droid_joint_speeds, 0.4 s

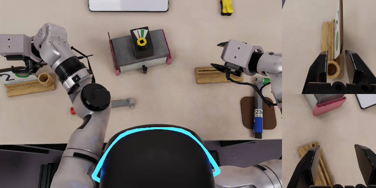R joints -36 -76 21 3 27 12 54, 338 -209 122, 53 53 -66, 85 -33 41, 48. L joints -85 4 73 33 15 31 77, 330 323 109, -11 69 -72, 99 14 -2, 24. Camera 62 15 671, 30 -1 -95, -4 -100 0

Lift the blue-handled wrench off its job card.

[-0.13, -0.02, 0.27, 0.20, -1.03, -0.68, -0.34, 0.44, -0.08, -0.04, 0.18, -0.02, 0.21, -0.02, -0.10, 0.70]
